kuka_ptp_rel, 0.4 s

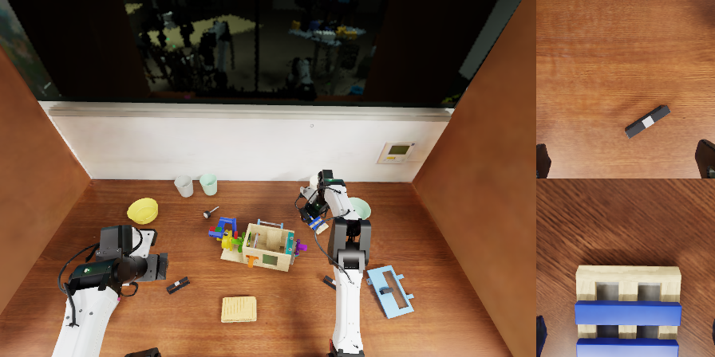R joints -3 143 125 -60 -9 -40, 538 -250 40, 21 15 -96, 60 -80 1, 93. L joints 10 58 56 -58 5 9, 246 283 199, 48 0 -87, 2 -100 0, 84. Camera -57 -32 886, 69 -3 -73, -1 -100 3

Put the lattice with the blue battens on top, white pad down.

R: PTP_REL {A1 0.19, A2 1.30, A3 0.63, A4 0.65, A5 0.03, A6 0.17}
R: GRIP(94.1)
L: GRIP(84.5)
